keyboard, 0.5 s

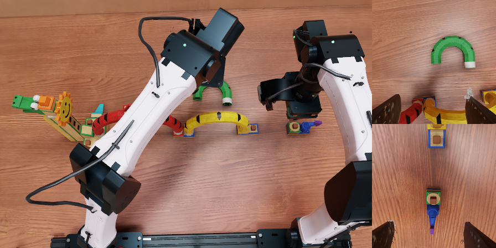R 252 724 304, 0 100 -1, -4 1 100, 58. L 22 659 368, 2 90 43, 99 3 -10, 54. Camera 908, -1 94 34, 100 1 0

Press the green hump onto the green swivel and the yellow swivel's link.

R> f1 L> a5 f49 w2 k5 q1 j1
